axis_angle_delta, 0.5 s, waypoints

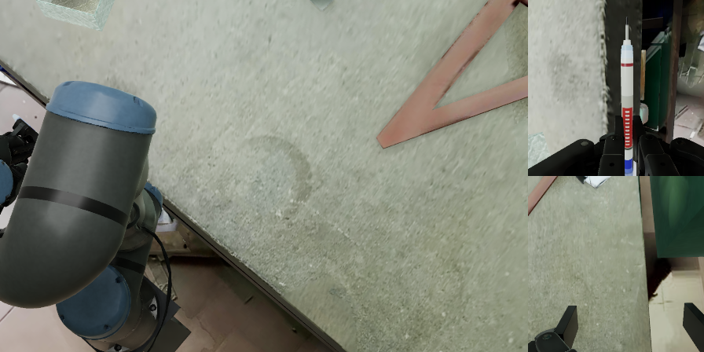R 371 -320 410, 47 -2 -88, -1 -100 2, 88. L 141 581 56, 62 0 -78, -78 0 -62, 10. Camera 85 -34 1262, 22 19 -96, 64 -77 0

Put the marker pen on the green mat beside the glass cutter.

left position: -0.3 3.0 -21.8; rotation: 0.00 -1.00 -0.02 5.8; gripper: 0.0
